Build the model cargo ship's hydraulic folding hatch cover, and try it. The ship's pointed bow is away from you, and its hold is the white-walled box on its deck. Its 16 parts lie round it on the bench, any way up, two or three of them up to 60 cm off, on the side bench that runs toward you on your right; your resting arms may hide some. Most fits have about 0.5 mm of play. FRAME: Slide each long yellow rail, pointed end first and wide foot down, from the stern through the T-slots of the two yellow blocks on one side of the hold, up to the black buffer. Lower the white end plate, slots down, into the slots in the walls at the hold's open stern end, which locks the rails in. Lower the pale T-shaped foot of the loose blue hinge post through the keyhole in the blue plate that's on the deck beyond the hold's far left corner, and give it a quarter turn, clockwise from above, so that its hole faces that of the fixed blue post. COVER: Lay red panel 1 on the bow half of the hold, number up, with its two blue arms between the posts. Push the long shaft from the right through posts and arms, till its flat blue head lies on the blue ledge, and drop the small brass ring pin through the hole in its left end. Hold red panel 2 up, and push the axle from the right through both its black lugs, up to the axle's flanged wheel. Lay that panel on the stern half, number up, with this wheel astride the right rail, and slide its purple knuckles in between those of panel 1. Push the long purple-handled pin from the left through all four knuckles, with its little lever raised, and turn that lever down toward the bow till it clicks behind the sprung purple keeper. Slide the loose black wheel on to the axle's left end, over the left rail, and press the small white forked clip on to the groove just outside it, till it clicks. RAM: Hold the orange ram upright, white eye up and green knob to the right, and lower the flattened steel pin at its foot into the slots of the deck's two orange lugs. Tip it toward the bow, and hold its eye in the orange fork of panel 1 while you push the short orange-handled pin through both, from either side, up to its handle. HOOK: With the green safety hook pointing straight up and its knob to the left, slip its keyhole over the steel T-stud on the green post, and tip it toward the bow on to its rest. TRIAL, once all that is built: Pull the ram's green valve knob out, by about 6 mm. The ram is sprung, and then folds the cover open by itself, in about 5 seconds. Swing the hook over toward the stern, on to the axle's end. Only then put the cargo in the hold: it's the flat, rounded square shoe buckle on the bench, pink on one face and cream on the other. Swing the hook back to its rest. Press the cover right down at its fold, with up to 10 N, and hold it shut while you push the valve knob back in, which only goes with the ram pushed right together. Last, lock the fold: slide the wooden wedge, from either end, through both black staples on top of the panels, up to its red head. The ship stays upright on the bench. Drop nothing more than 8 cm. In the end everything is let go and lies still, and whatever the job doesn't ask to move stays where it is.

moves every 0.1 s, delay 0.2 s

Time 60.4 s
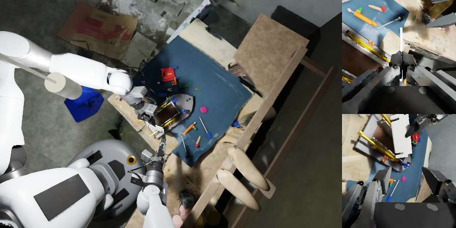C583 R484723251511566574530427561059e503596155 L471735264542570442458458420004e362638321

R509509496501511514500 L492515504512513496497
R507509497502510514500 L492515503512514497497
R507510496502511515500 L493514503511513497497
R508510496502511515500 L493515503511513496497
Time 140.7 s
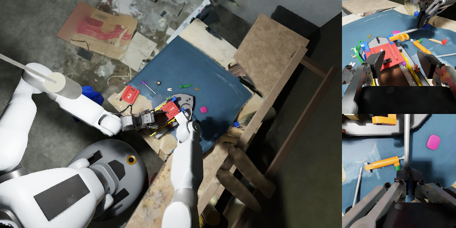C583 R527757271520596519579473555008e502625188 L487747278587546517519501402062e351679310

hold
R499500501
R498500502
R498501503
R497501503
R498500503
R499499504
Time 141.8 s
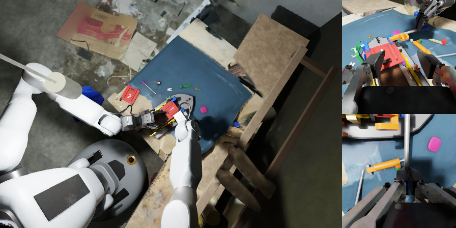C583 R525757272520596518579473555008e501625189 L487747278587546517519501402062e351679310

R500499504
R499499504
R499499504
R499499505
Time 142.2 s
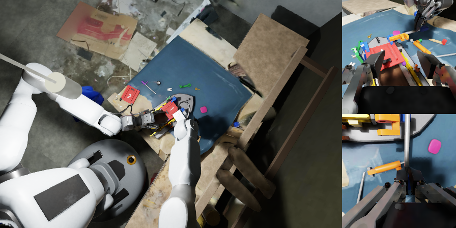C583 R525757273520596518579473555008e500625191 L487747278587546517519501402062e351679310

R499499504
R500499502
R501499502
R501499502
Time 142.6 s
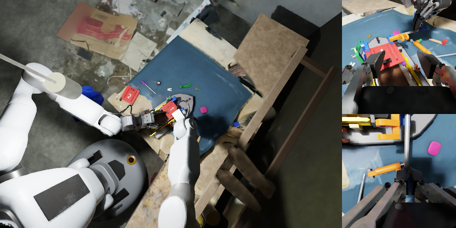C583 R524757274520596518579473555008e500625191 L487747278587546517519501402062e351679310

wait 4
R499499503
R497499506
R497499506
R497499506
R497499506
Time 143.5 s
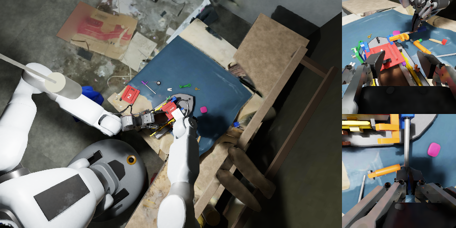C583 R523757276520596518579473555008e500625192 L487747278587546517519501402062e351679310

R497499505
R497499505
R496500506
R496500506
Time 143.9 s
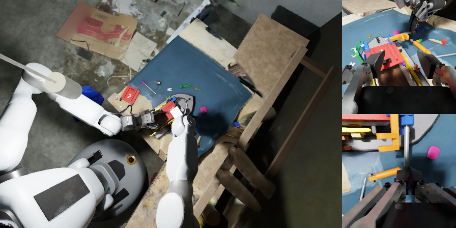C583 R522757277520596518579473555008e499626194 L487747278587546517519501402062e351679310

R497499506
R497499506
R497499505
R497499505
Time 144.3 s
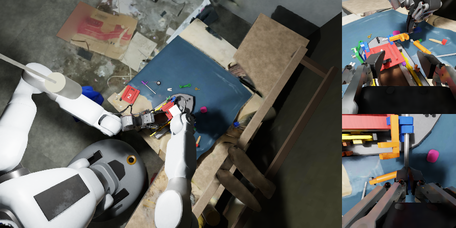C583 R520757280520596518579473555008e498626195 L487747278587546517519501402062e351679310

R496499506
R496499506
R496499506
R496499507
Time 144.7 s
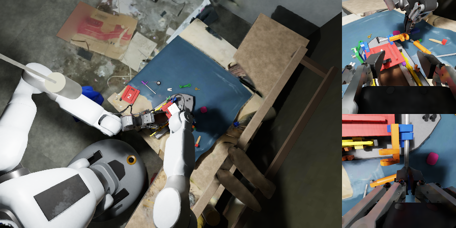C583 R519757281520596518579473555008e497627197 L487747278587546517519501402062e351679310

R496499506
R497499506
R496499506
R497499506
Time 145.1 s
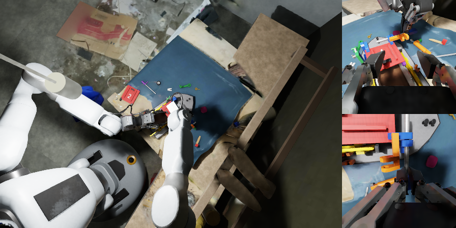C583 R518757283520596518579473555007e496628198 L487747278587546517519501402062e351679310

R496499506
R496499507
R497499506
R497499506
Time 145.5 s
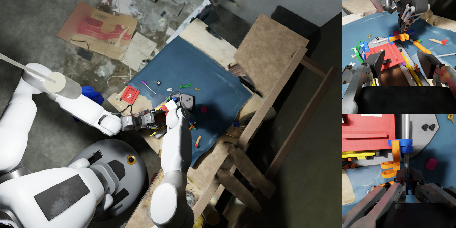C583 R516757285520596518579473555007e495628200 L487747278587546517519501402062e351679310

R496499506
R497499505
R498499503
R498499503
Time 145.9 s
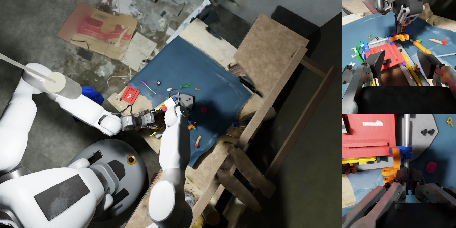C583 R515757287520596518579473555007e494629201 L487747278587546517519501402062e351679310

R498499504
R498499504
R498499503
R498499503
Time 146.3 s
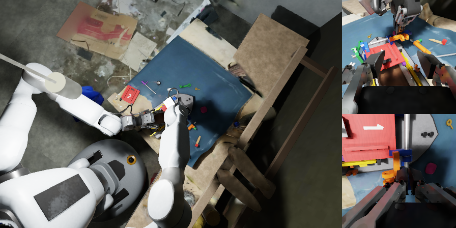C583 R514757288520596518579473555007e494629202 L487747278587546517519501402062e351679310

R499499503
R499499502
hold
hold
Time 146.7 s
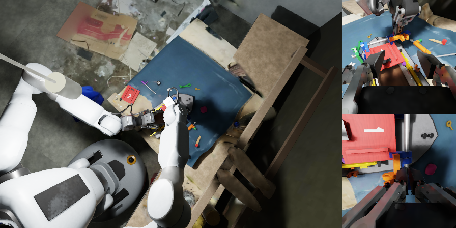C583 R514757288520596518579473555007e493629202 L487747278587546517519501402062e351679310

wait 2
R501499501501500500514
R502498501500500499507
hold
R500501498
R500501497
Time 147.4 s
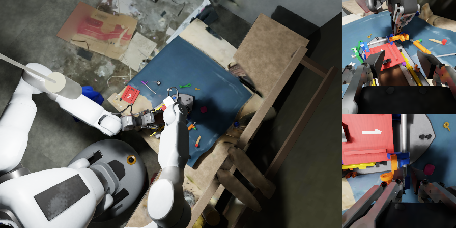C583 R514756289521596519579472555015e493629202 L487747278587546517519501402062e351679310

R501501497
R501501497
R500501497
R500501497
R501501497
R501502497
R500502497
R500502497
R500502497
R500502497
R501502497
R500502497
R500502498
R500501498
R500501498
R500501498
R500501498
R500501498
R500501498
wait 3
R498492498
R497484496
R504487491501500500492
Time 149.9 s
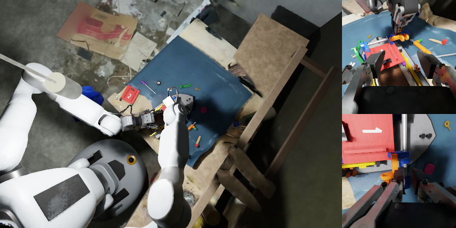C583 R514756288521596518579473555014e494628201 L487747278587546517519501402062e351679310

R511495484501500500492
R514501479
R513501482
R509501489
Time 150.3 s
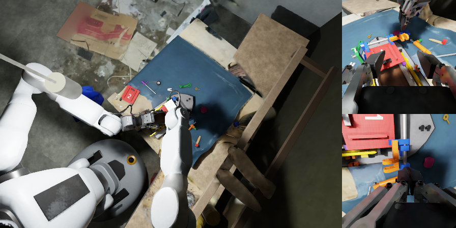C583 R517753282521596518579472555003e497625197 L487747278587546517519501402062e351679310

R507502492e500494498
R507502493e500494499
R509502493
R506502495
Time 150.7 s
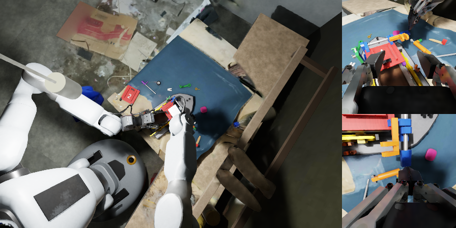C583 R521754277521596518579472555003e498623194 L487747278587546517519501402062e351679310

R503504499
R501506502
R502507503
R503506503
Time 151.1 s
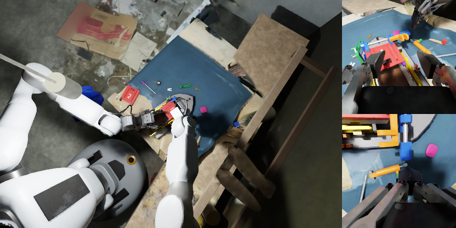C583 R522755276521596518579473555003e499623193 L487747278587546517519501402062e351679310

R502506503
R501503503
R500501503
R501499502
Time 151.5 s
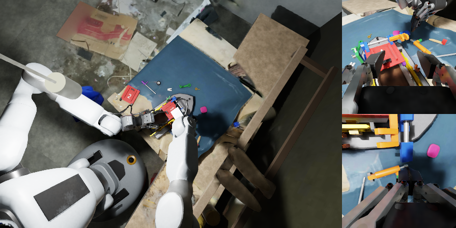C583 R523758276521596518579473555003e499625194 L487747278587546517519501402062e351679310

R500500502
R500500502
R500500502
R500500502
R500499502
R501499502
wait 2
R498500503
R496500505
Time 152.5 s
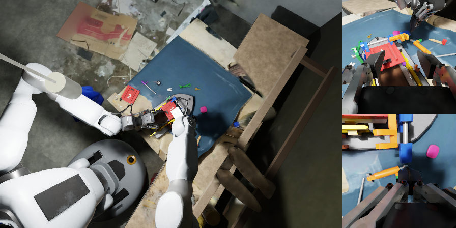C583 R523758277521596518579472555003e498626194 L487747278587546517519501402062e351679310

R496500505
R497500505
R497499506
R496500505
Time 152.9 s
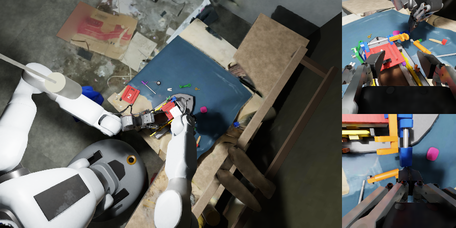C583 R522758278521596519579472555003e498626195 L487747278587546517519501402062e351679310

R496500505
R496500505
R496499504
R496500504
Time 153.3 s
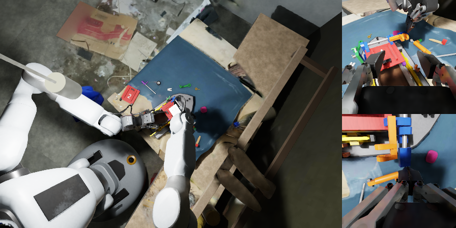C583 R521758281521596519579472555003e497626197 L487747278587546517519501402062e351679310

R496500505
R496500505
R496500504
R497500504
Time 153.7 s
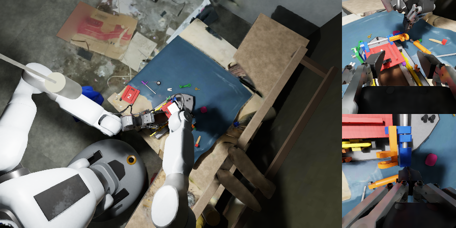C583 R519757282521596519579472555003e496627198 L487747278587546517519501402062e351679310

R496500504
R497499504
R498500502
hold
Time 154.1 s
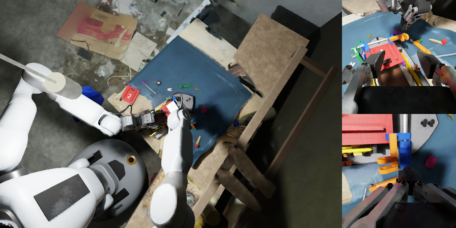C583 R518757284521596519579472555003e495627199 L487747278587546517519501402062e351679310

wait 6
R499490497
R500481493
R498476489505502502540
R494478484508505504540
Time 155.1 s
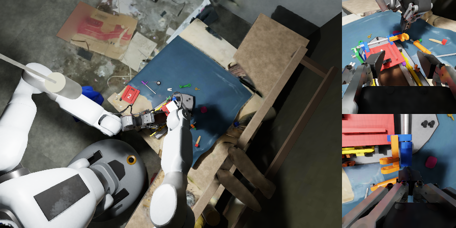C583 R517754283521596519579472555003e497625196 L487747278587546517519501402062e351679310

R486485476510506508540 L505494510499500502500
R481489475513506509528 L510488520499500504500
R484494475511506508516e513487460 L518489530500500504474
R483496479509504508507e506485473 L521501530499501504474
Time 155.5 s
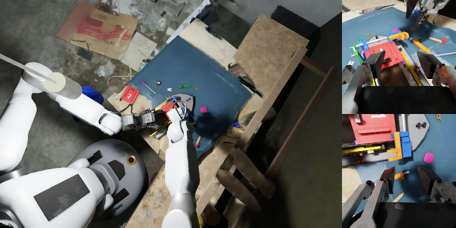C583 R515747276515593533586472542053e504619182 L489745281585550516518500402062e352678311

R489495480508503506500 L523507531499500504483
R496498484504503503500 L514504522
R492498486504503503500 L515504521500500503500
R490496485508504505500e504496475 L519510523499501504500
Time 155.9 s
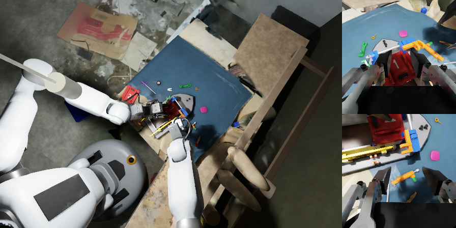C583 R510745269508590542591475534060e508617168 L496746292583554515518500402037e357675313

R490497480509505506500e505498469 L524508532500500504500
R494499485504502504500 L514506522500499503500
R492499486504502504500 L515505521500499502500
R491496485508504505500 L519511522499501504500
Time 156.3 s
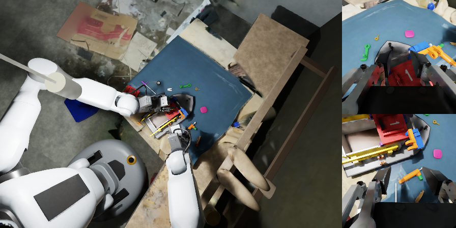C583 R506744264505586550594479527060e510617158 L503749300580559514517500401037e363674313

R489497480508505506500 L522511530499500505500
R491501485504503504500 L513507523500499503500
R492500487505503504500 L514508522500499503500
R491497485508504505500 L519512523499500504500
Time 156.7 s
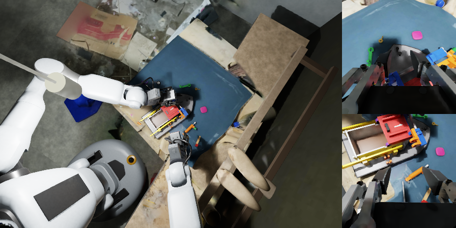C583 R503742259502581559596483520060e511619147 L510753308577563512516499401037e371674313

R489499479508505506500 L523512530499500504500
R491501486505502504500 L512509523500499503500
R491501486505502504500 L512510522500499504500
R491498485507504506500 L517514521499500505500
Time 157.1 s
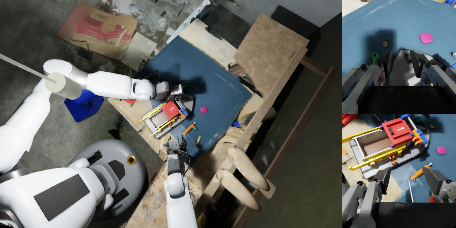C583 R500741254500574567598487514060e511622137 L517757316574567511516498401037e380674311

R490501481506505506500 L519512526500500504500
R492501486505503504500 L512510524501499503500
R493502490504502503500 L508511518500499503500
R495503492503502503500 L507512511
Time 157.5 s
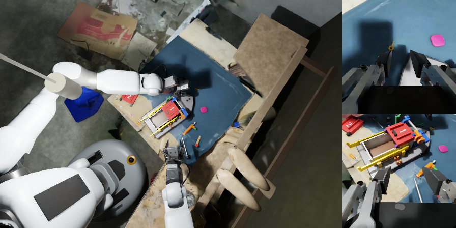C583 R497740249499567574599493508060e510625129 L524762323570571509515498401037e389674308

R495503493503502503500 L506511511500500502500
R496503494502501502500 L504509510
R497503494501501501500 L504506508
R498502495502501501500 L504505507501499501500
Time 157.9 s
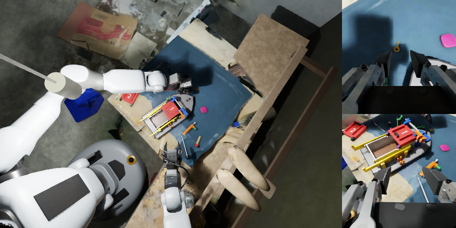C583 R495740247498564577600496505060e509628125 L527767325568573508514497401037e395675306

R497502496 L504505505
R498503495501501501500 L504505504500500501500
R498501496502501501500 L503505506500500501500e511495497
R499502496 L502503505e508494498
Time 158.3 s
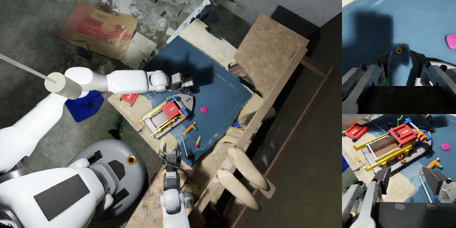C583 R495741246498562578600498504060e509629124 L528769327567574508515497401037e398675304

R499502497 L501500503
hold
hold
hold
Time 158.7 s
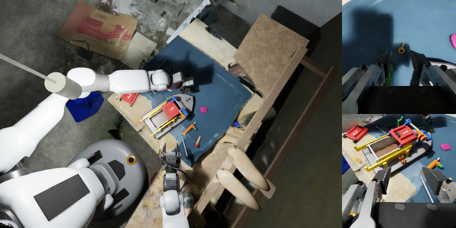C583 R494741245498561579600498503060e509630123 L529770328566574509515498401037e400674304

hold
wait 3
L501502500
L501505500
L500506500500501500500
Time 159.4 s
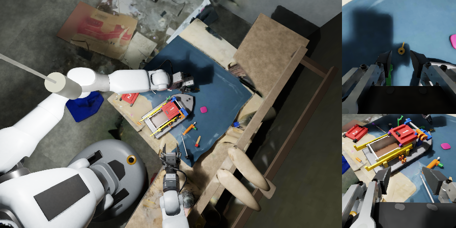C583 R494741245499561579600498503060e509630123 L529770328567574508515498401037e401674303

L499509500
L499510501
L499509500501500500500
L500509500
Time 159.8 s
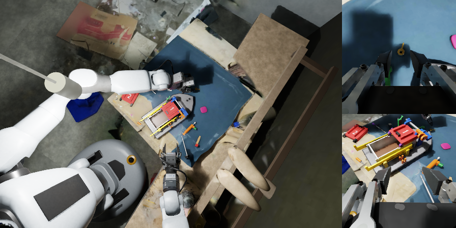C583 R494741245499561579600498503060e509630123 L530772327567574508514498401037e402675302

L500510500
L500508500501501500500
L499508502
L500509502
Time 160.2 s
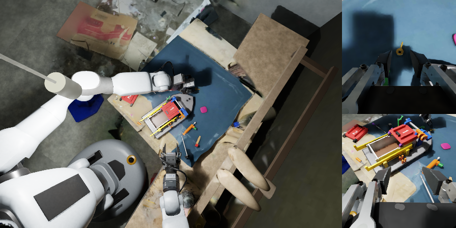C583 R494741245499561579600498503060e509630123 L531774327568573508513499401037e404676300

L501508500
L501508501
L501508502
L500508502
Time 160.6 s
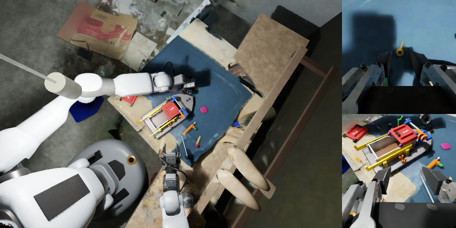C583 R494741245499561579600498503060e509630123 L532776327568573508513499401037e406677298

L501508502
L502509502
L501508501
L498506503500500501464
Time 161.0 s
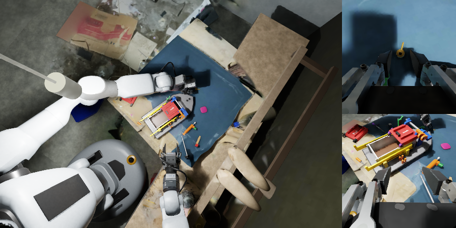C583 R494741245499561579600498503060e509630123 L534778327568573508513499401037e408678296

L497503503500500500463
L497503502500500500476
L497503501500500501485
L497503501501499501485
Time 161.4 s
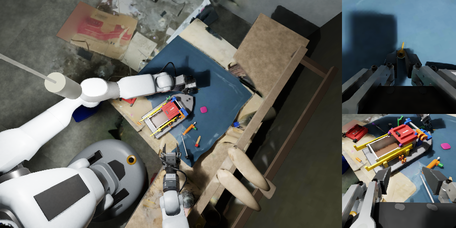C583 R494741245499561579600498503060e509630123 L534779328568573507512498401016e410679295

L498502500501499500485
L498502500
L497503502
L497502502
